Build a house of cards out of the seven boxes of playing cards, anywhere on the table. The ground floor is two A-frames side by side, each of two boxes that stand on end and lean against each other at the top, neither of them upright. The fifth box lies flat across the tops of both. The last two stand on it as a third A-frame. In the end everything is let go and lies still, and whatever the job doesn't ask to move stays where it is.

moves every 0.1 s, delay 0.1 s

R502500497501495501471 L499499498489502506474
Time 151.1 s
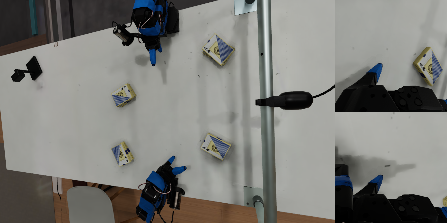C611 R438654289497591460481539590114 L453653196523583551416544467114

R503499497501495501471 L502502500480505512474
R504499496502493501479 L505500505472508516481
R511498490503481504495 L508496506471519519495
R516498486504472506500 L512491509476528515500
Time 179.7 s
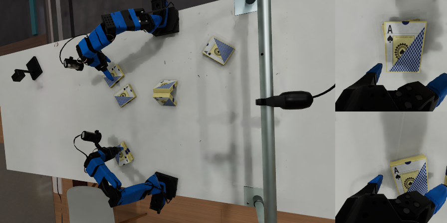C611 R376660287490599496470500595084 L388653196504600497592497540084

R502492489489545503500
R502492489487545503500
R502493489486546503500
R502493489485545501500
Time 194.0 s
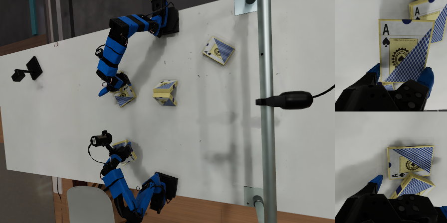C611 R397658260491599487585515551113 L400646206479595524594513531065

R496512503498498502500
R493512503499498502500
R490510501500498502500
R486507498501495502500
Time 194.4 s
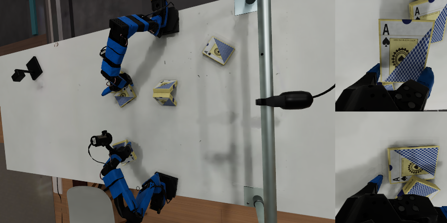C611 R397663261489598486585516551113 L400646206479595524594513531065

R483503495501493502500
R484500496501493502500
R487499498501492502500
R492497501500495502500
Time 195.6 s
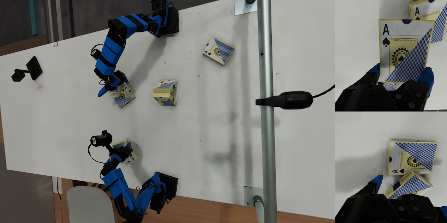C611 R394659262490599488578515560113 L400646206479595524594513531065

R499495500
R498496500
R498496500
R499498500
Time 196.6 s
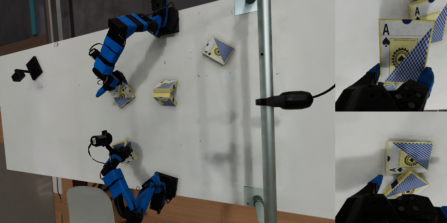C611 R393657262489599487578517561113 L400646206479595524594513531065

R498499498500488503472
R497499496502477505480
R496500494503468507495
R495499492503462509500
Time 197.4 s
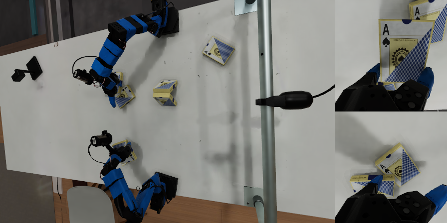C611 R392655258483597481494518598086 L400646206479595524594513531065

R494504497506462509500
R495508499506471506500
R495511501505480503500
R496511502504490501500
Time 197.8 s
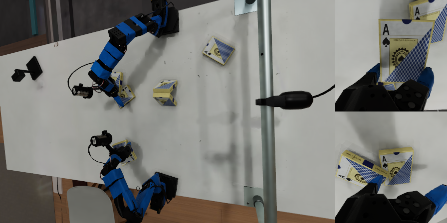C611 R389657258482596480446507584086 L400646206479595524594513531065

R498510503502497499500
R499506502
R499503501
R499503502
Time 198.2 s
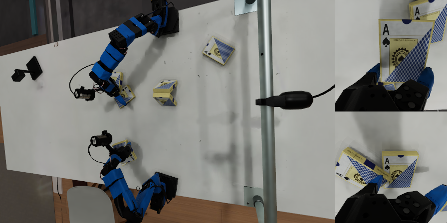C611 R389659258482597481440505580086 L400646206479595524594513531065

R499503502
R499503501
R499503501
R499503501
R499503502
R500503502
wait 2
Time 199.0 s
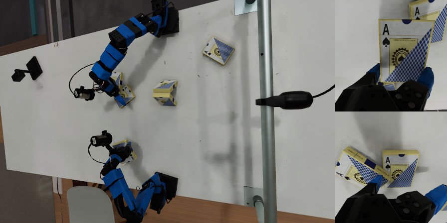C611 R388659258482596481441505580086 L400646206479595524594513531065

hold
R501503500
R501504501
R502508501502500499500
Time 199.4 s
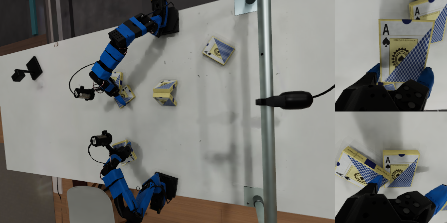C611 R388659258481596480441505580086 L400646206479595524594513531065

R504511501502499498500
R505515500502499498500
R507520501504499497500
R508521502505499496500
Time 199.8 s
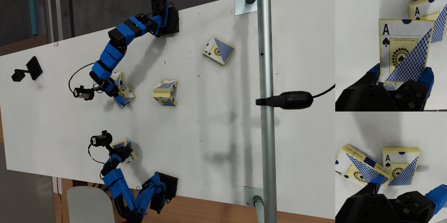C611 R387659257479595478441506581086 L400646206479595524594513531065

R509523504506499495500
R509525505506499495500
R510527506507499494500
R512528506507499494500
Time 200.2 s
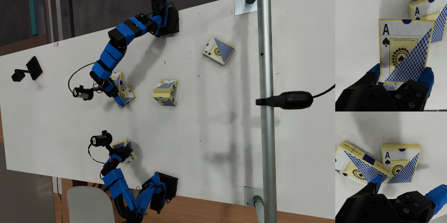C611 R386659256477594476441506581086 L400646206479595524594513531065

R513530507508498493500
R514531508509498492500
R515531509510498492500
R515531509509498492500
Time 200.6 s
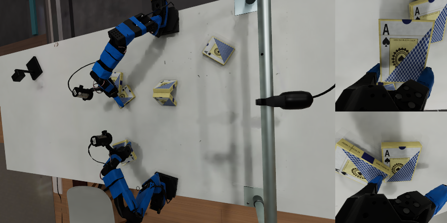C611 R385659256476593474441507581086 L400646206479595524594513531065

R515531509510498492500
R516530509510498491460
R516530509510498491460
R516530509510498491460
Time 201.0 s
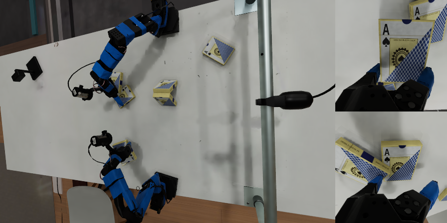C611 R385659256475593473441507581065 L400646206479595524594513531065

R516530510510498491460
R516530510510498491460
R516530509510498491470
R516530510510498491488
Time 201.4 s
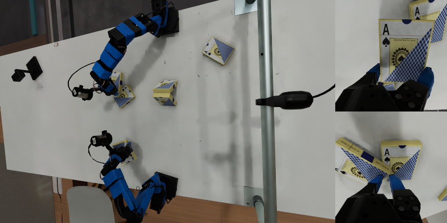C611 R385659255474593473441507580006 L400646206479595524594513531065

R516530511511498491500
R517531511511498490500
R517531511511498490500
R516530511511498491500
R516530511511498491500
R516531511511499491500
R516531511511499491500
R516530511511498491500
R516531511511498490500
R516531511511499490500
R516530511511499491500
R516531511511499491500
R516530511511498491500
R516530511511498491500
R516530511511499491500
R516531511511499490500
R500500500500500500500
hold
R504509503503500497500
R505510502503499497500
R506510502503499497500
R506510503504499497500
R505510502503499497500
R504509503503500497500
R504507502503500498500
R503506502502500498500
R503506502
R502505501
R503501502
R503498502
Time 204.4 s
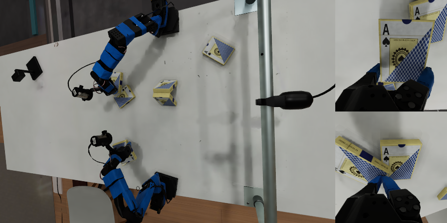C611 R385658255474592472441507580000 L400646206479595524594513531065

R505491502501499499540
R505484503501499499540
R501483508503492502540
R493481509502485506540
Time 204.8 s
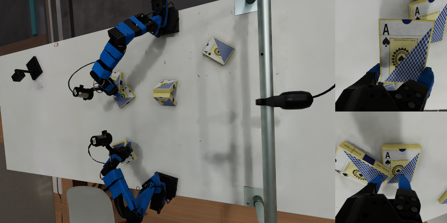C611 R386659257477594476439505579034 L400646206479595524594513531065

R482484516504476510540
R473486521506469514532
R468489524506467514516
R468490524506465514505
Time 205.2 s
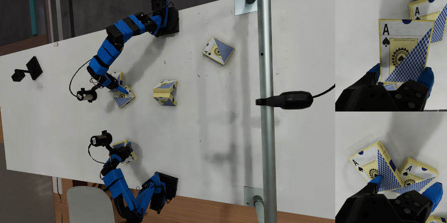C611 R382661266480596483412490546082 L400646206479595524594513531065

R472492521505473512500
R477494517503481509500
R484492509500490507500
R489492505499497505500
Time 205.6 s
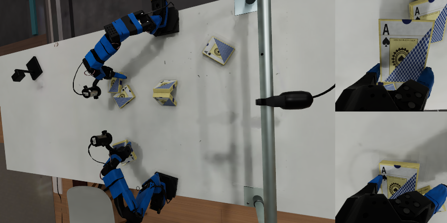C611 R374663275478596485403479508084 L400646206479595524594513531065

R491491502498500505500
R491489500497501505500
R492489501497502504500
R492489500497502504500
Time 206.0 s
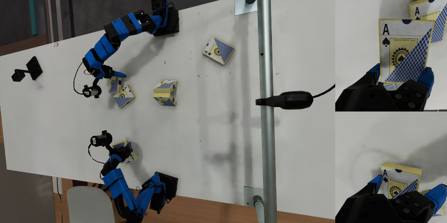C611 R374663275477596485403478505084 L400646206479595524594513531065

R492488500497501505500
R492488500497501505500
R494490499498501504500
R496491497498500503500
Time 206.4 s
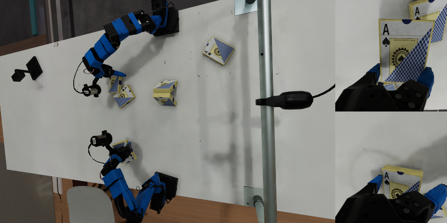C611 R373664277478596486403479507084 L400646206479595524594513531065

R497492497498500503500
R498494497498500503500
R499496498
R499497499
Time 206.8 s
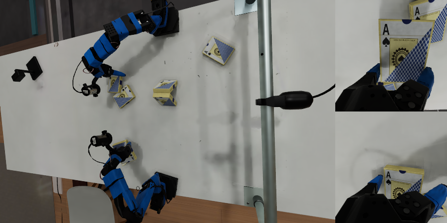C611 R373663277477596485403478507084 L400646206479595524594513531065

hold
hold
R499499498
R499499497
R499501496
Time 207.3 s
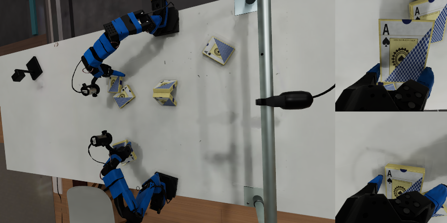C611 R372662276475596484403476507084 L400646206479595524594513531065

R499502495499501500500
R500505496
R500506496499500500500
R502507496
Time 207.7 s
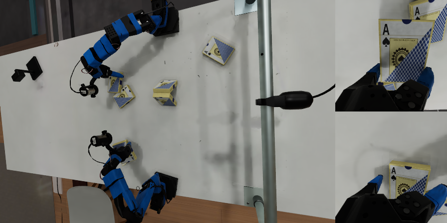C611 R371662275473595483404474507084 L400646206479595524594513531065

R502507497499500500500
R502505498
R503504499
R501500498
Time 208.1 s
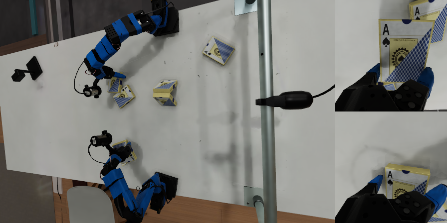C611 R371665275474595483404474506084 L400646206479595524594513531065

R501501499
R501501499500501500460
R502501499500501500460
R502501499500500500460
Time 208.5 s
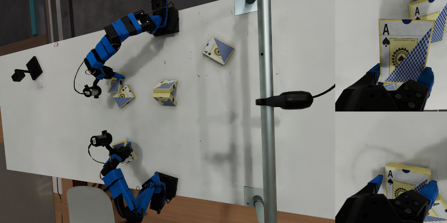C611 R371665274473595482404474507070 L400646206479595524594513531065

R500500500500500500460
R500500500500500500460
R500500499500500500460
hold
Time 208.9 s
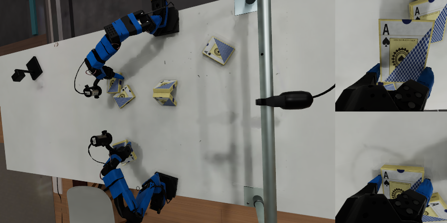C611 R371665274473595482404474507066 L400646206479595524594513531065

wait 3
R500497499
R499493500499500501490
R497484498497500504490
R496477498496500505490
R495476501496505504490
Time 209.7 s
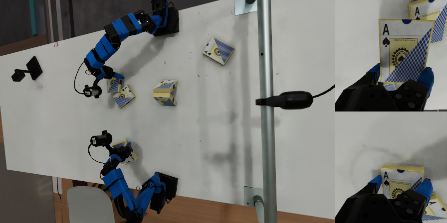C611 R372663274473595482404474507066 L400646206479595524594513531065

R497479505497509500490
R500488513498517494490
R500493517498523492490
R503499524500527489490
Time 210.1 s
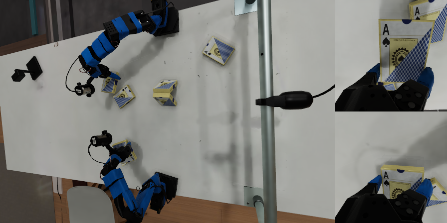C611 R373658276475595484405479523066 L400646206479595524594513531065

R505502525501529488490
R506503525502531487490
R506503524503531488490
R506504523503529489490
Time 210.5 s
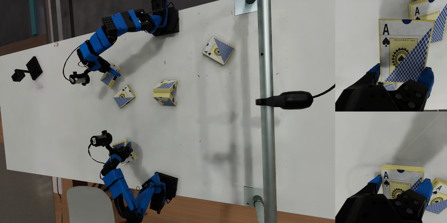C611 R377660285490599495421495560066 L400646206479595524594513531065

R506504522504528490490
R505506517503521492490
R503507513503516495490
R500508508501509498490
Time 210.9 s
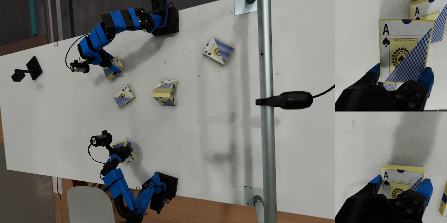C611 R381663292504600503445500584066 L400646206479595524594513531065

R498509505500504500490
R498508504
R499506504
R499503504
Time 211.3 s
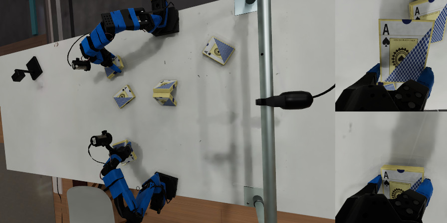C611 R381665293503600502449500586066 L400646206479595524594513531065

R500502503
R499501503500502499514
R499501504500502499513
R500501504500502499511
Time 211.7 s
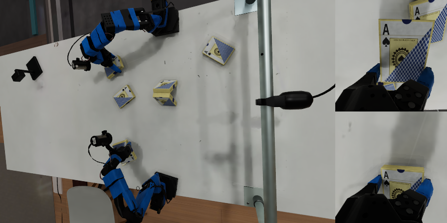C611 R381665293503600502450500586071 L400646206479595524594513531065

R499501503
hold
hold
hold
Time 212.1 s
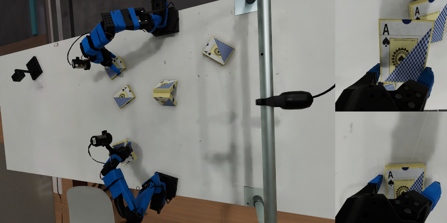C611 R381666294503600502451500587077 L400646206479595524594513531065

R500499502500501500508
R499498503500502500508
R498492504500502500505
R498487504500502501500
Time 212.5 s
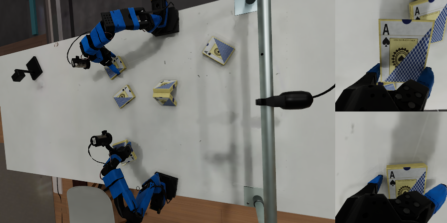C611 R381665294504600502452500588084 L400646206479595524594513531065

R497482502499507503500
R498478500499511504500
R499482497498522506500
R498487494497533508500
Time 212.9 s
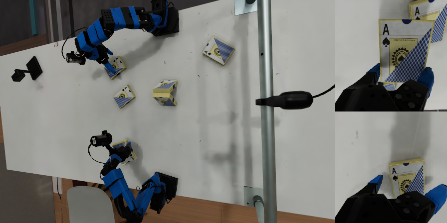C611 R380659295501600501466499594085 L400646206479595524594513531065

R501494492495542507500
R502497491493547507500
R504497490491547506500
R504497491489547505500
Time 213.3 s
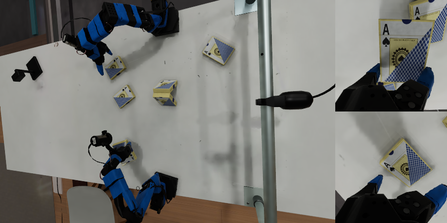C611 R379657292490599497532506594085 L400646206479595524594513531065

R504498492488548504500
R505499492486547503500
R505500493484546503500
R506501493483545501500
